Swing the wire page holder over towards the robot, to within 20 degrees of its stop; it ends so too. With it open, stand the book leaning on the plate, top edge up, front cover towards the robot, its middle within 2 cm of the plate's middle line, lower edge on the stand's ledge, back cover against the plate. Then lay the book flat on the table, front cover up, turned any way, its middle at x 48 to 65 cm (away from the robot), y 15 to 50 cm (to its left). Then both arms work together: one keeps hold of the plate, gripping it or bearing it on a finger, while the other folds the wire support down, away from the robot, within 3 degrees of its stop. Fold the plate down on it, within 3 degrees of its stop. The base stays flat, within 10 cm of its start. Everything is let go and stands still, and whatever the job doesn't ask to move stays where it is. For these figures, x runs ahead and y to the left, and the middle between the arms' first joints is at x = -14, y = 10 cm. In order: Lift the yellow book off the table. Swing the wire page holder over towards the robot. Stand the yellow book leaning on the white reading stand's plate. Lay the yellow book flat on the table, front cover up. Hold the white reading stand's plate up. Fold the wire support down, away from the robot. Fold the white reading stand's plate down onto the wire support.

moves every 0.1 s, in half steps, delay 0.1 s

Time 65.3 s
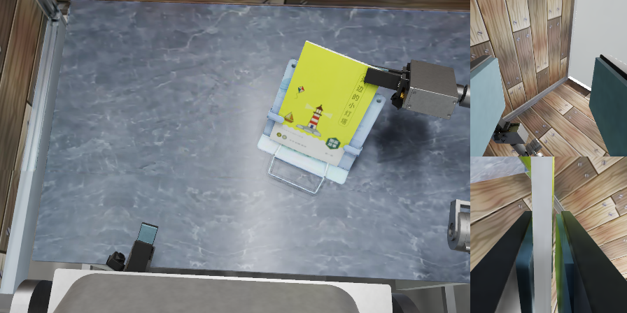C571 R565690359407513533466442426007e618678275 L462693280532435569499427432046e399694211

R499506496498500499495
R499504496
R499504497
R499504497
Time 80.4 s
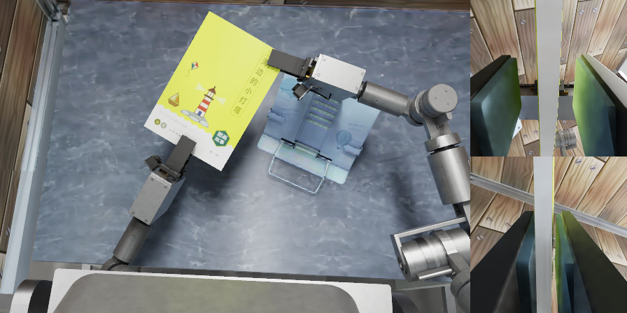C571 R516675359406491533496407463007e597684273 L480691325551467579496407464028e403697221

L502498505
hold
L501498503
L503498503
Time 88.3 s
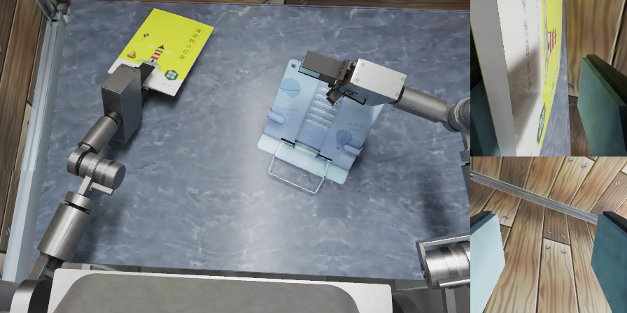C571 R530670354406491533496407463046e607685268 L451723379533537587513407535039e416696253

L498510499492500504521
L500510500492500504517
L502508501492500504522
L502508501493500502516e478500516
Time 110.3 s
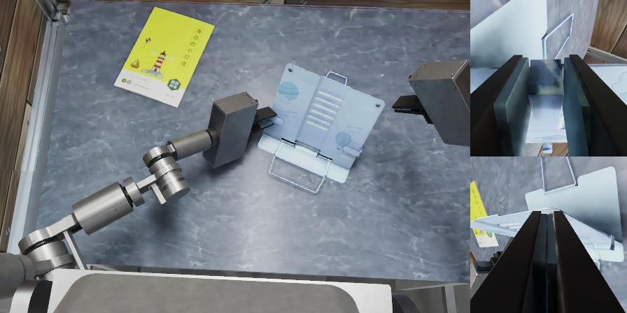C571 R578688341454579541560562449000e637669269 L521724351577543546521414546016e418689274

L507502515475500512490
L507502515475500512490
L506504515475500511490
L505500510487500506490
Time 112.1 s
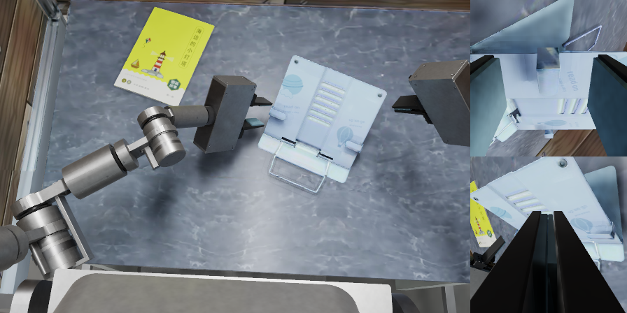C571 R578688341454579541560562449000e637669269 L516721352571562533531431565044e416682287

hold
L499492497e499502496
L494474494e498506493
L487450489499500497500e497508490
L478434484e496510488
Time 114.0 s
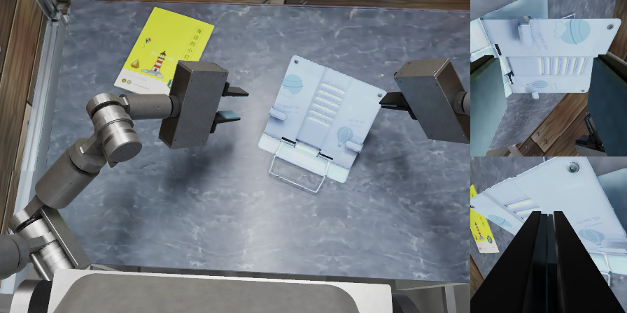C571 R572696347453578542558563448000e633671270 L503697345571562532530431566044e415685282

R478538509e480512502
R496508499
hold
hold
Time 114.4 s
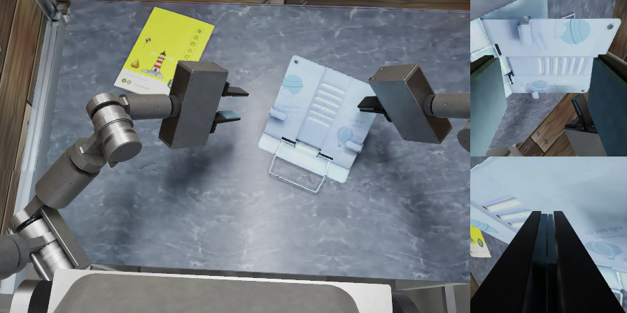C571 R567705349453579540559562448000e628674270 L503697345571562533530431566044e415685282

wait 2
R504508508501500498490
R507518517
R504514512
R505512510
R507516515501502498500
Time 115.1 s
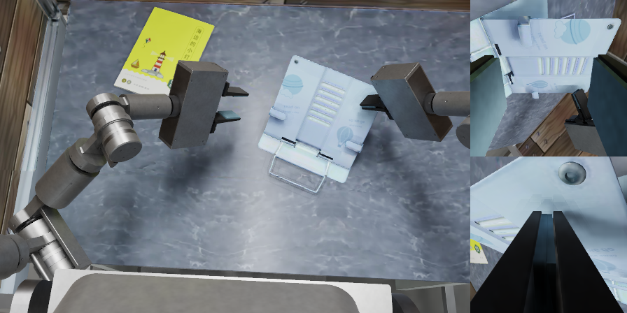C571 R569708352454579541559561448000e628674270 L503697345571562533530431566044e415685282

R506514513
R504514512
R506520515500502500500
R505514510
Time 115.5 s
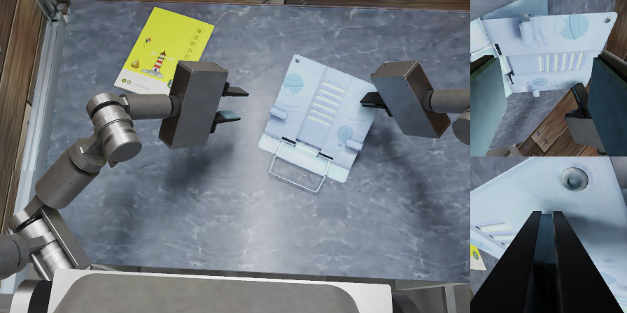C571 R570711355455579542559562447000e627675271 L503697345571562532530431566044e415685282

R506514508498502499500
R506520513500504500500
R505516510
R504516508500502500500
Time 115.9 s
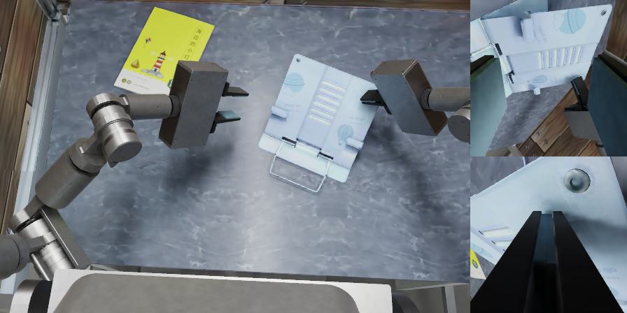C571 R571714358456579543558562446000e626675271 L503697345571562532530431566044e415685282

R506520513500504500500
R504516508
R504516508498502499500
R505522510500504500500
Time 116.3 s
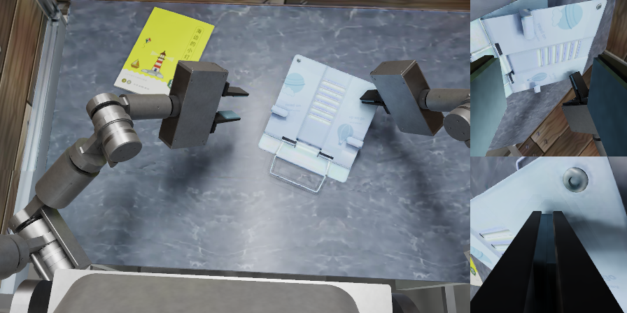C571 R572717360457579544556562445000e625676271 L503697345571562532530431566044e415685282

R502518507
R502518505498502499500
R506522508498504499500
R504516508
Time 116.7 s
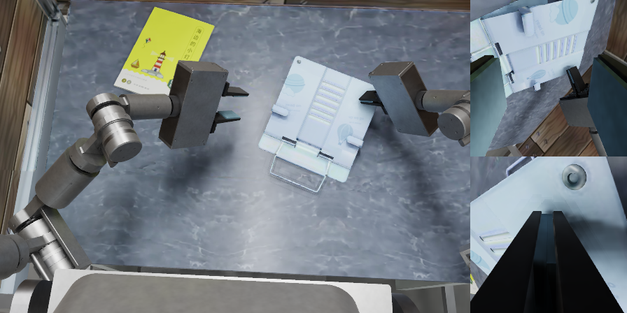C571 R573722362458579545555561443000e624676271 L503697345571562532530431566044e415685282

R502518505
R502524505500504500500
R501518504
R501520503
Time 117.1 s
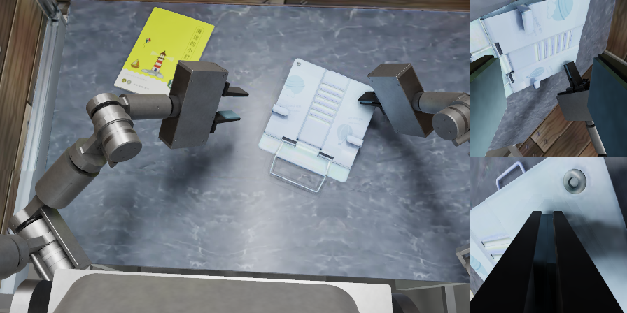C571 R574726363459579546554561442000e622677271 L503697345571562532530431566044e415685282

R504524506500504500500
R502518505
R499516502
R501518503
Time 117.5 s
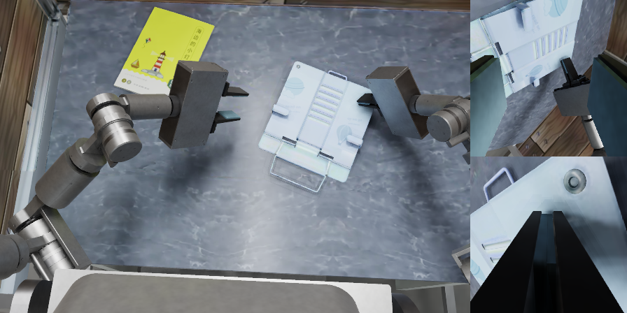C571 R574730364460579546553561441000e621678270 L503697345571562532530431566044e415685282

R501518503500502500500
R501518503
R500510500
hold
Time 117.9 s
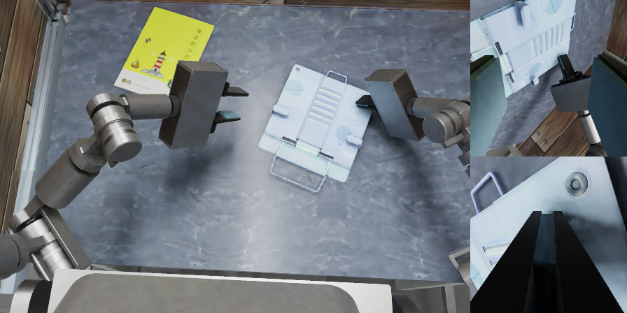C571 R575733365460579547552561441000e620678270 L503697345571562532530431566044e415685282

R501460498500502500514
R503420497500502500510
R510406497502500501539
R518408496502500501534
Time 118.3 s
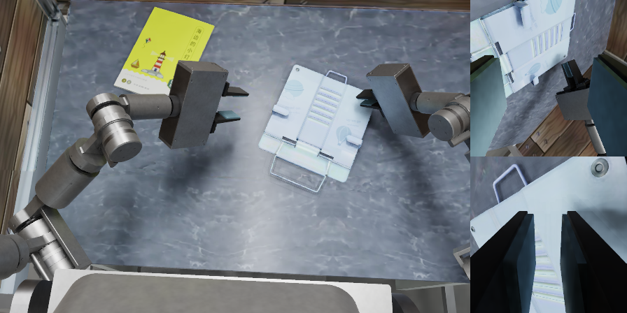C571 R574724363461579546552561440020e622677271 L503697345571562532530431566044e415685282

R519408494500500500540
R519408494500500500538
R511448499502500501523
R503486503502500501505
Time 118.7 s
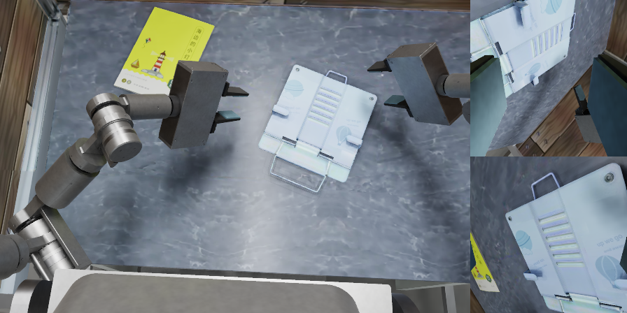C571 R578705362460579546552561440080e628671274 L503697345571562532530431566044e415685282

hold
hold
hold
hold
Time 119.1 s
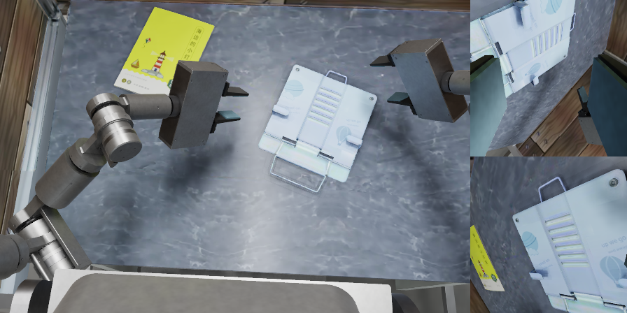C571 R578703363460579547552562441082e628671275 L503697345571562532530431566044e415685282

hold
hold
hold
hold
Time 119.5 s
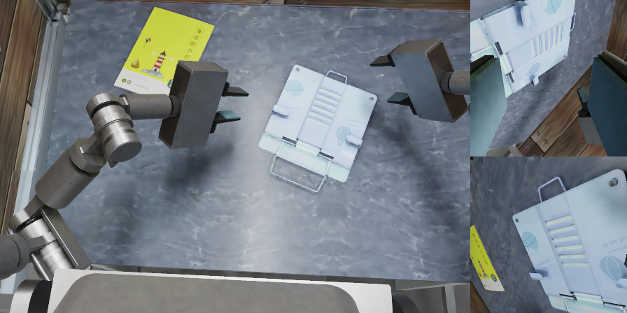C571 R578703363460579547552562441082e628671275 L503697345571562532530431566044e415685282

hold
hold
hold
hold
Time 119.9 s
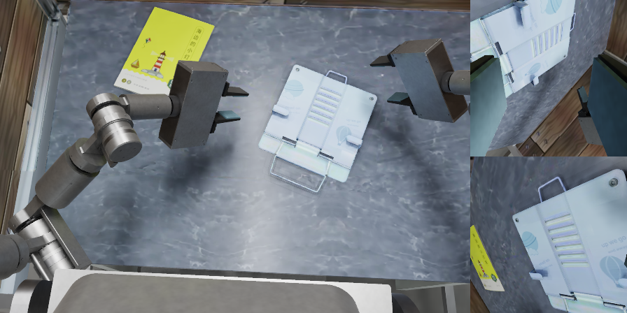C571 R578703363460579547552562441082e628671275 L503697345571562532530431566044e415685282

hold
hold
hold
hold
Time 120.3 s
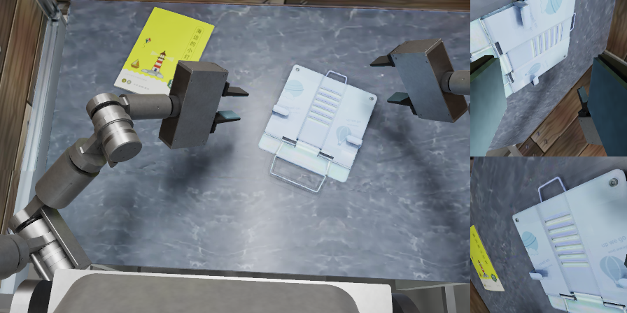C571 R578703363460579547552562441082e628671275 L503697345571562532530431566044e415685282

done
